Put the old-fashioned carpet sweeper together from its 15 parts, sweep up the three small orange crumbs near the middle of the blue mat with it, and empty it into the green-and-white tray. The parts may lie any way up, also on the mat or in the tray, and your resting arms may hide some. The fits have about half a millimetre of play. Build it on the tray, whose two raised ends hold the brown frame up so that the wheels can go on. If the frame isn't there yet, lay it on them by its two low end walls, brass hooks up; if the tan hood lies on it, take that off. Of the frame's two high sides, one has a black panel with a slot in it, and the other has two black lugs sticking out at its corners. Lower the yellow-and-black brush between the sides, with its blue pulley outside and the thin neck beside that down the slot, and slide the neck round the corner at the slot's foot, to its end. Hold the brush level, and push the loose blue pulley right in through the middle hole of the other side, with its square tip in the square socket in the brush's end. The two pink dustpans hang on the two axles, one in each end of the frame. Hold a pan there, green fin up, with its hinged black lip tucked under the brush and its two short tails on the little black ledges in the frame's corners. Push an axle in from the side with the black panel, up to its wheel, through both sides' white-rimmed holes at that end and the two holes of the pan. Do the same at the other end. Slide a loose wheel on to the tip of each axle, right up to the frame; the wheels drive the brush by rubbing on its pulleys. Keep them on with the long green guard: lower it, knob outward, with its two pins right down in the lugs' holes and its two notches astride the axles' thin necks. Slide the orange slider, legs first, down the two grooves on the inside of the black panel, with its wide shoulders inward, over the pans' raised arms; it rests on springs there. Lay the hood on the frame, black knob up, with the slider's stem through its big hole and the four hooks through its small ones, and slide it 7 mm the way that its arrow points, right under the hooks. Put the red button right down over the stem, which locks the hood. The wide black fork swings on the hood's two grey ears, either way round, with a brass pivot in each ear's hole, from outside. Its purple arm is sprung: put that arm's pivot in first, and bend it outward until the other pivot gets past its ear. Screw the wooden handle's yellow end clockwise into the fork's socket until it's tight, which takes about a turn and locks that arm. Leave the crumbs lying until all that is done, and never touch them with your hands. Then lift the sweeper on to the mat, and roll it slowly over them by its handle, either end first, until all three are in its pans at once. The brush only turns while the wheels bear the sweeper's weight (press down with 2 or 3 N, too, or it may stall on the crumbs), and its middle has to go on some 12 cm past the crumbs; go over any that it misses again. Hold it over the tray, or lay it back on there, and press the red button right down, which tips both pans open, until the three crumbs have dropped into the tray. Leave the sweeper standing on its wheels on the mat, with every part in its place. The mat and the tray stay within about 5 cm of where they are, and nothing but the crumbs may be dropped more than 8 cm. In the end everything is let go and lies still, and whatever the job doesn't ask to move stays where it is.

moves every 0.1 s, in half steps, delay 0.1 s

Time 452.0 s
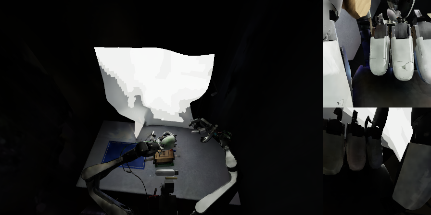C551 R560736391410465476526499404040 L507726365495595529599500516018

hold
hold
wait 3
L500506497500498500490
L500512494
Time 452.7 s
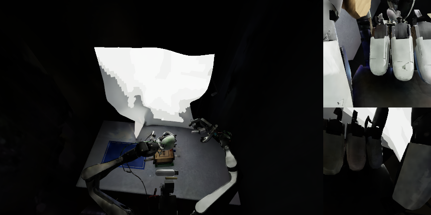C551 R560736391410465476526499404040 L506726365495596529599500517018

L502514493
L506514495
L507514496500500503490
L509514498
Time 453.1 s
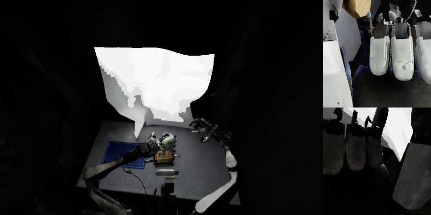C551 R560736391410465476526499404040 L507728365495595529598500518018

L507510496
L503510497
L502510496
L502510496
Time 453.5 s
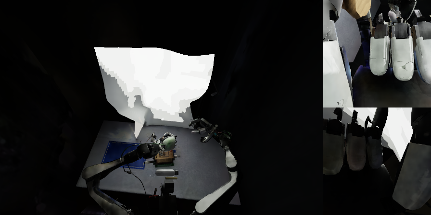C551 R560736391410465476526499404040 L508728365494595531598500518018

L502510496
L500508494
L500508494
L500508497
L500506497
L500506497
L500504497
L500504497
hold
L498502477513500502490
L501502456527500503490
L503506441534502504490
L504508439537504505490
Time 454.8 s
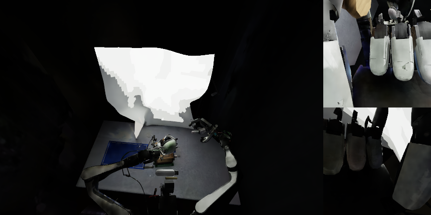C551 R560736391410465476526499404040 L508728359493590543598499519018

L504514439538504506490
L503516438539504508490
L504520437541502509490
L506524432543502509490
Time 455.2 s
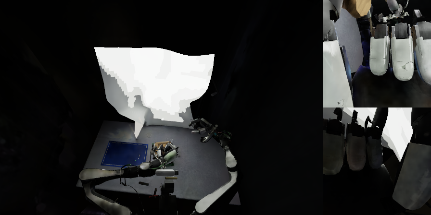C551 R560736391410465476526499404040 L509730351492581558598497518018

L508530431544502506490
L506532435539502505490
L502528449530502503490
L502526460522500504490
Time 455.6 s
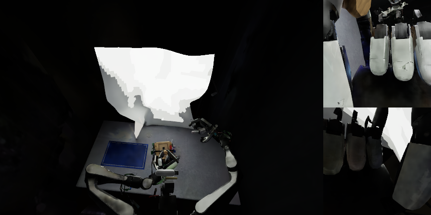C551 R560736391410465476526499404040 L510735341490563577599495516018

L499524472518498505490
L498520477517498504490
L498518483513498502490
L496516487511498501490
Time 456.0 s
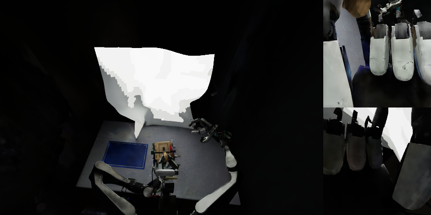C551 R560736391410465476526499404040 L511738336489553584599495516018

L496514490510498502490
L498512489510498502490
L498512489510498502490
L496510493506498500490
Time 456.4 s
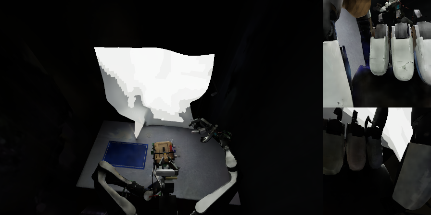C551 R560736391410465476526499404040 L511739334489548587599495515018

L494506497
L496502501
L496500501
L496500501
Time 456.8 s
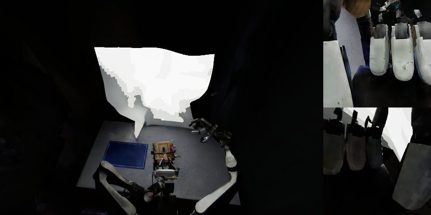C551 R560736391410465476526499404040 L511740334489546588599495515018

L496500501
L496500501
hold
R471506504497504494460
R443514509495508488460
R420512508492506488472
R443504500495502494493
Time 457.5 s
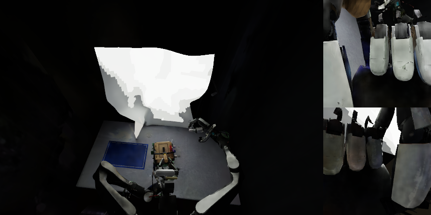C551 R555738393407471480522496403005 L511740333489546588599495515018

R448510496498502491500
R442522493497502481500
R434524493494502478500
R426524484497500479500
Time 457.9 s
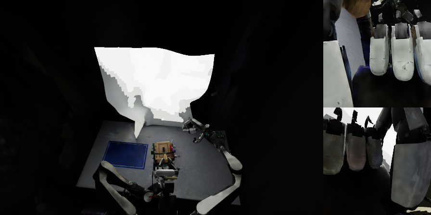C551 R543743393403482482520490402000 L511740333489546588599495516018

R425526479498500474500
R437522479497500479500
R443518476501500477500
R443524473506498468500
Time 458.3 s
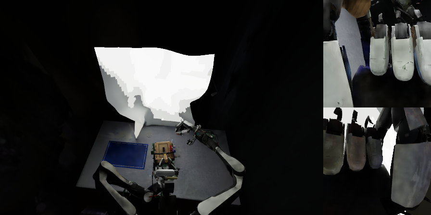C551 R530749389402500482518487402000 L511740333489546588599495516018

R445522466506498465500
R444516462507498466500
R453514457507498466500
R461514454509498468500
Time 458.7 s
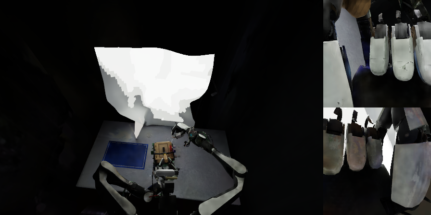C551 R522754384406527482516488402000 L511740333489546588599495516018

R471512453510496467500
R478512452510496467500
R487506455510498467500
R491504457512498465500
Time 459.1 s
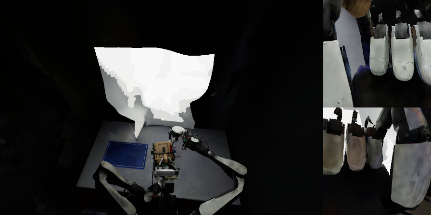C551 R519756377414547483515492402000 L511740333489546588599495516018

R498500459511498468500
R502498463513498472500
R501498472509498481500
R504498478505500485500
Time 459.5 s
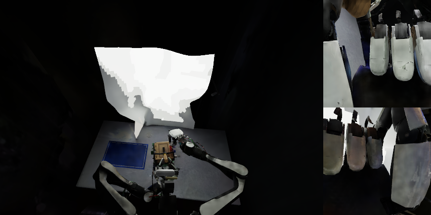C551 R519757370427567487515497401000 L511740333489546588599495516018

R505500482505500487500
R505500485505500487500
R506500483505500487500
R505500485505500487500
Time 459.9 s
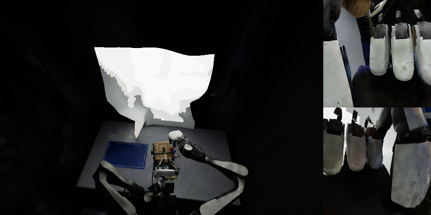C551 R521757367433574489514499401000 L511740333489546588599495516018

R504500486505500490500
R500500492
R500500494
hold
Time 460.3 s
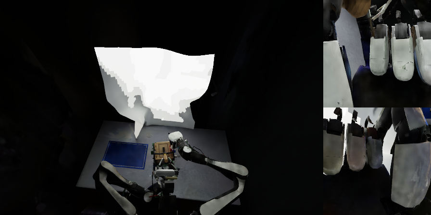C551 R522757366437577491515500401000 L511740333489546588599495516018

hold
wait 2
R497520500
R497538500
R499544496
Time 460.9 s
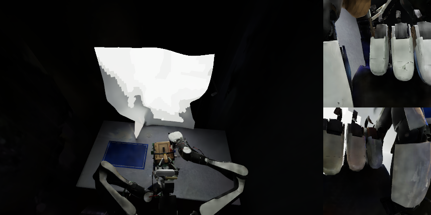C551 R522760366436577493514502401000 L511740333489546588599495516018

R497536494
R499530499
R500520500
R500518500
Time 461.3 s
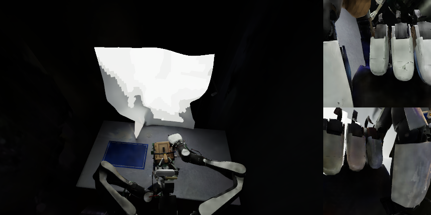C551 R522765365437577492514501401000 L511740333489546588599495516018

R500518500
R501522499
R500522497
R500520497
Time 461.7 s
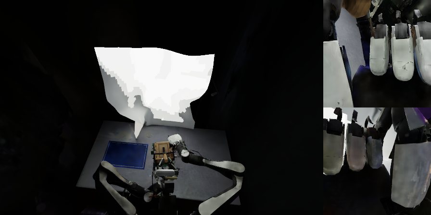C551 R521767366436577492515502401000 L511740333489546588599495516018

R502524496
R503524494
R505520493
R503518492493500498500
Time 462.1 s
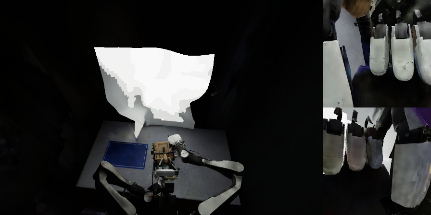C551 R521768367436576493515504401000 L511740333488546588599495516018

R503516492493500498500
R503516492
R505516490
R503514492
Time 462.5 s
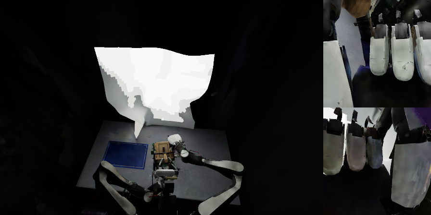C551 R521768367436576493515503401000 L511740333489546588599495516018

R505514493
R505514493
R503514492
R503514492
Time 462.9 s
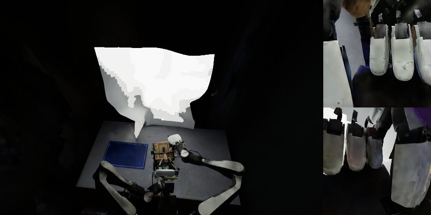C551 R521768367436576493515503401000 L511740333489546588599495516018

R505512493
R505512493
R503514492
R503512492
R505512493
R505512493
R505512493
R506494492
R506476492
R503456494
R497438500
R519428512506506503500
